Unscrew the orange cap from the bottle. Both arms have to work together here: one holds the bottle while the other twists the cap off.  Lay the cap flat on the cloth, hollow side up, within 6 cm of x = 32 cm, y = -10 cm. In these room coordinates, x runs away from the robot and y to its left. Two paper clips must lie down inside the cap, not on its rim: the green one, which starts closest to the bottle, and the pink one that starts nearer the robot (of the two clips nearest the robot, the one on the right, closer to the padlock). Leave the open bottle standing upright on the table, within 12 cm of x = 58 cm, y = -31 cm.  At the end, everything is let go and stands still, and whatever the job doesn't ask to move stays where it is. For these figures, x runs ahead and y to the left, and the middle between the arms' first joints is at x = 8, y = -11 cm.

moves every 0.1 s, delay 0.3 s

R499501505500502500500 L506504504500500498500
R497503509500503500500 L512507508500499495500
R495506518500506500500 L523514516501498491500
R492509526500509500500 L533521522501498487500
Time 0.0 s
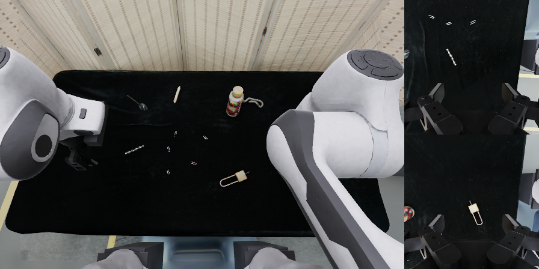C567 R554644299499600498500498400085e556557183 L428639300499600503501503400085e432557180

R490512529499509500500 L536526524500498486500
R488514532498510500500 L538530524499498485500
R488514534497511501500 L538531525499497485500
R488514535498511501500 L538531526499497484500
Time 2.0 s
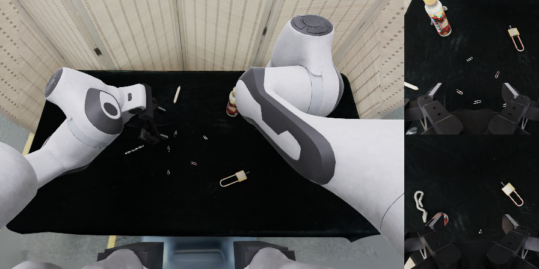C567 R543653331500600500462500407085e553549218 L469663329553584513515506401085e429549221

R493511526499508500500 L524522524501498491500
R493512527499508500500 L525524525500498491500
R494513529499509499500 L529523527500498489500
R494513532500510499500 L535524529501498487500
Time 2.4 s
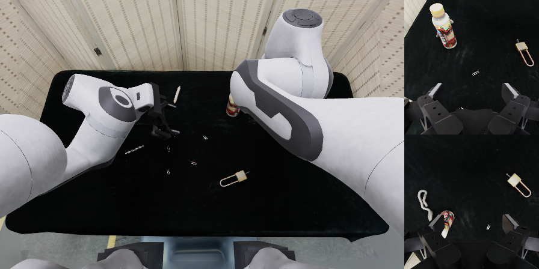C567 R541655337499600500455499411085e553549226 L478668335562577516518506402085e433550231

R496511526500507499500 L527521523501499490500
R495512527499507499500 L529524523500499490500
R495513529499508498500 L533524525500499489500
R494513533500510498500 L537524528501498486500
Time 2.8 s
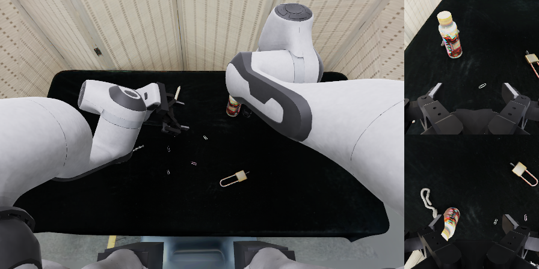C567 R538657344498600500447499415085e553551233 L485673342570569519521505402085e437553242

R495512527500507498500 L529521523501499490500
R494513528499507499500 L529523524501499489500
R494513529499508499500 L531523526501498488500
R493513532500509498500 L534524529502498486500
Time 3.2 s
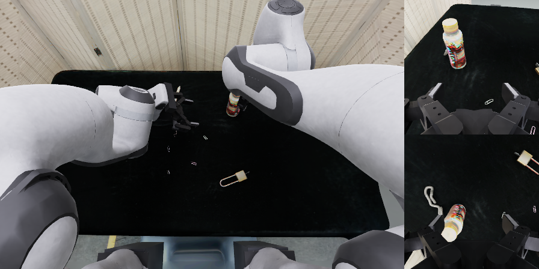C567 R536659351498600500441499420085e553552240 L493678348577561520523503403085e441558251

R494511526500507498500 L526521523501498489500
R492512524499507498500 L524521523501498490500
R492511522499506498500 L522519522501498490500
R493510521499506498500 L521516522502498490500
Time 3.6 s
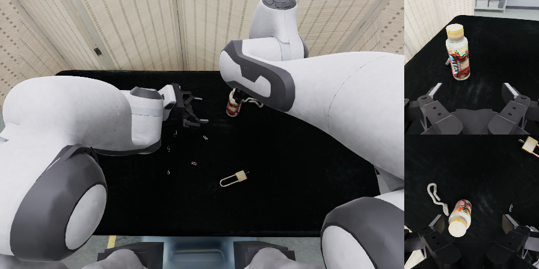C567 R535661357498600500435499424085e553554247 L501682353582553522525502403085e444563259

R494509520499505498500 L519515520502498490500
R496509517499505498500 L517513518501498492500
R497508514499504498500 L513511515501499493500
R498507511499503498500 L511509513501499494500
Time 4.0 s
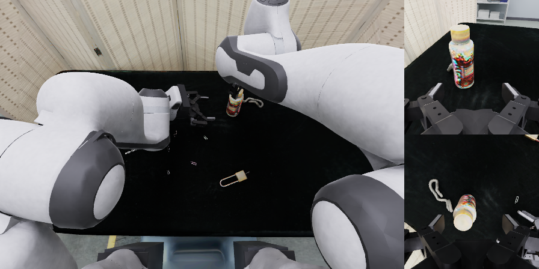C567 R533663363498600501430499429085e552557253 L508688358586545524526501404085e447569268

R498506509499503498500 L509508512501499494500
R498506509499503498500 L509508511501498495500
R498506508499503498500 L509508510501498495500
R498506509498502498500 L509508510501498495500
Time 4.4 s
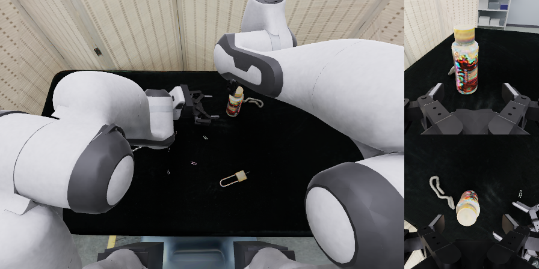C567 R532665366498600501427499431085e552559256 L512690361588540525527500404085e448574272

R499506507498502498500 L507507509501499495500
R500505506498501498500 L505506508501499496500
R500505504498501498500 L503505507501499497500
R500504502498501498500 L502504506501499497500
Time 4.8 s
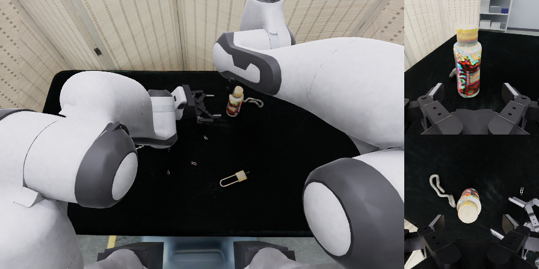C567 R531665368498600501426499433085e552559257 L514691363589538525528499404085e448576274

R501504501498501497500 L502503505501499497500
R501504501498501497500 L501503504501499497500
R500504501 L501503503
R500503502 L500503502
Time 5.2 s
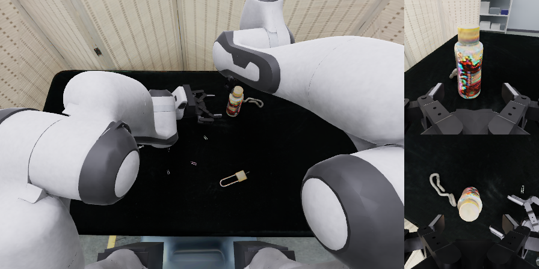C567 R531665369498600501426499433085e552560258 L515692364590537526528499404085e448577275

R501502501 L501502502
hold
hold
hold
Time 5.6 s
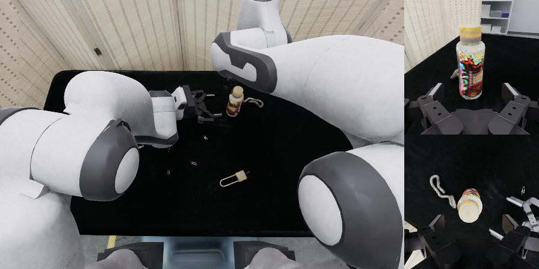C567 R530666369500600500425500434085e552561260 L515693365590534526529499404085e448578276

hold
hold
hold
hold
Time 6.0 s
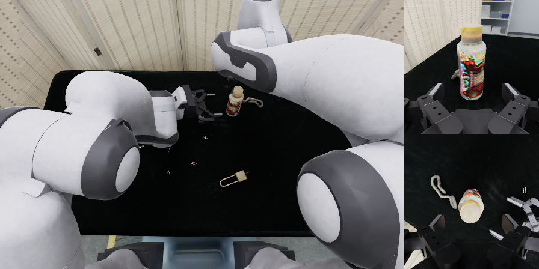C567 R531667370500600499425500434085e552561260 L515693365590534527528499404085e448578276

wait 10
R500505501500500500479 L507500501
R500510503500500500479 L515501504
R500519505500500500481 L526503508
R500525507500500501495 L534506512
R500527509 L533509514
R500527510 L530513514
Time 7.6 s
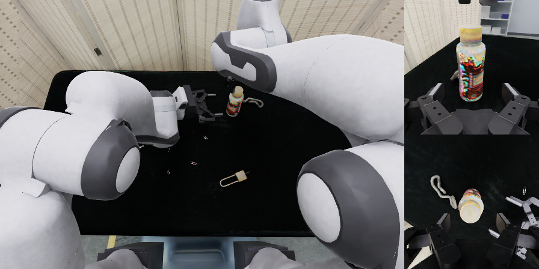C567 R531667369501600499425500434066e552561260 L517692365590533526528499404085e448579276

R500525510 L525515513
R501521509 L520515513
R501518508 L517514512
R501515508 L515512511
